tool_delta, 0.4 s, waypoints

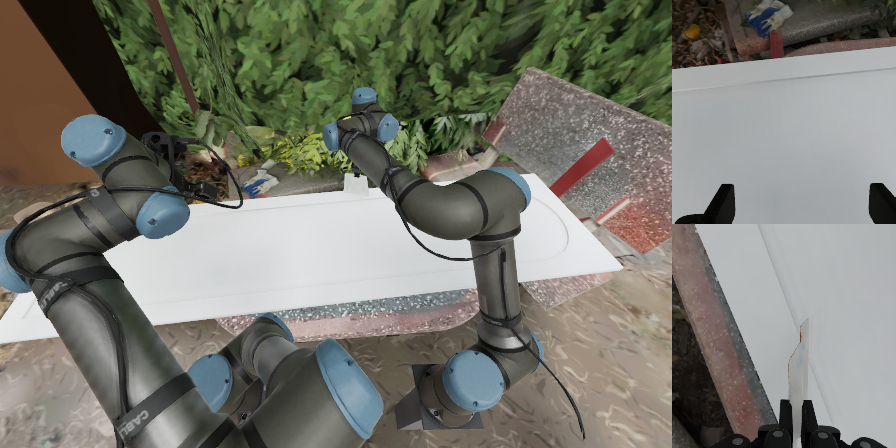R 81 685 853, 0 100 0, -27 0 -96, 9. L -363 481 498, -2 86 51, 100 1 3, 87. Camera 911, 0 76 65, 100 1 0

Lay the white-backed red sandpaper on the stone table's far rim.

R445439506500500455491
